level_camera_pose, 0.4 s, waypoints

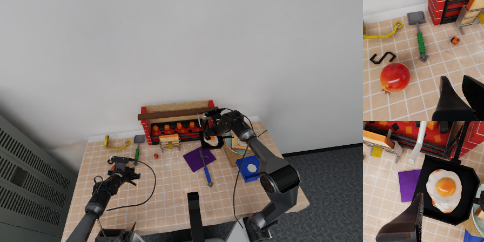R 136 708 518, -18 91 37, 91 2 42, 80. L -272 784 369, 9 74 67, 99 1 -15, 23. Camera 939, -2 76 65, 100 3 0
R534677379482591537591502542080 L432696342509574567599501485023

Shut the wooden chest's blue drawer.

R534675379482591537591501541079 L432696342509574567599501485024
